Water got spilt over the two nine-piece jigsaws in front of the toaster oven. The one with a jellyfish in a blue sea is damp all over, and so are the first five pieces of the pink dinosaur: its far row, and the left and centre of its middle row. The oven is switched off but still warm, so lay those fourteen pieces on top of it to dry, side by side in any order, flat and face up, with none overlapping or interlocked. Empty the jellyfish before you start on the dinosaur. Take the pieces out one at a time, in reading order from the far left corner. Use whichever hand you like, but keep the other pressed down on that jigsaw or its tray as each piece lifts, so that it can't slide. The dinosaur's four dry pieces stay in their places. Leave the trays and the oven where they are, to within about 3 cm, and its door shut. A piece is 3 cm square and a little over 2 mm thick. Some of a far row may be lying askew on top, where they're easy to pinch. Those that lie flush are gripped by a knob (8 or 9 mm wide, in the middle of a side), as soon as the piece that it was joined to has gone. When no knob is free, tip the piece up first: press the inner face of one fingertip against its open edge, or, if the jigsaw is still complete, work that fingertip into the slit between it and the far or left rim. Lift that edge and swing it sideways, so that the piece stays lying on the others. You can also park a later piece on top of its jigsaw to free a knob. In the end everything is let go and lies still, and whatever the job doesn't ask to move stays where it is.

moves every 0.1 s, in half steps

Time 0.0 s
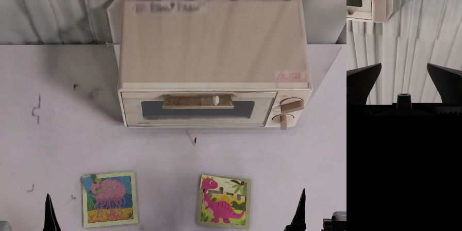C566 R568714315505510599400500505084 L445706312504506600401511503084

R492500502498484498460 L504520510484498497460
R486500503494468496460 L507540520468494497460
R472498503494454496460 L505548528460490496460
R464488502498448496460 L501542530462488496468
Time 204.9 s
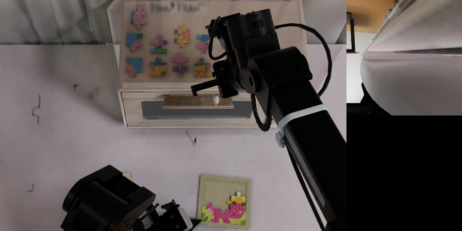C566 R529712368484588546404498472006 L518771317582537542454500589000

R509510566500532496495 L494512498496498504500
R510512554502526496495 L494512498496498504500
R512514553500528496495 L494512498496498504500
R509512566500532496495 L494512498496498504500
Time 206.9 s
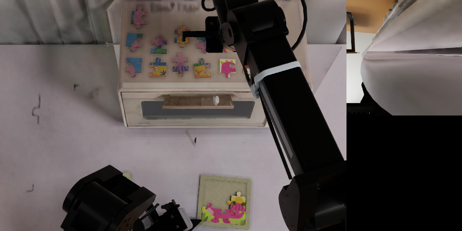C566 R530712387498588548400498500020 L518771317582538542454500589000

R506506502 L494512498496498504500
R504502502 L494512498496498504500
R504500502 L494512498496498504500
L494512498496498504500
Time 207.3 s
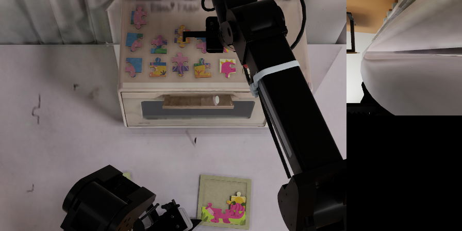C566 R531712387500588548400500500020 L518771317582538542454500589000

L494512498496498504500
L494512498496498504500
L494512498496498504500
L494512498496498504500
R501498470 L494512496496498504500
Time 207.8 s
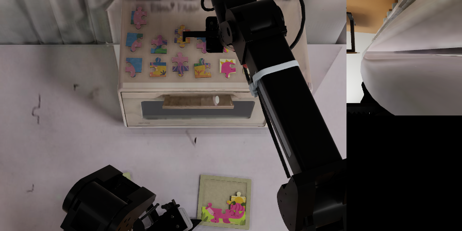C566 R531713386501588547400501500020 L518771317582538543454500589000

R503498440500502500500 L494512498496498504500
R501488430 L494512498496498504500
R501486434506506502500 L494512498496498504500
R505496430506506502500 L494512498496498504500
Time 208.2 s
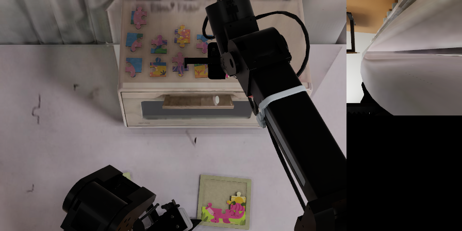C566 R531713372502588547400501501020 L518771317582538543454500589000

R505500432504506502500 L494512498496498504500
R507508436504506502500 L494512498496498504500
R507520436504506502500 L494512498496498504500
R507526436502506502500 L494512496496498504500
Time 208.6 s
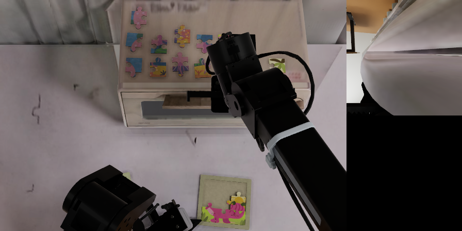C566 R533716359503588547400501504020 L518771317582538543454500589000

R506534444504506502500 L494512496496498504500
R506542450504506502500 L494512498496498504500
R506548456504506502500 L494512498496498504500
R506552464504504502500 L494512498496498504500
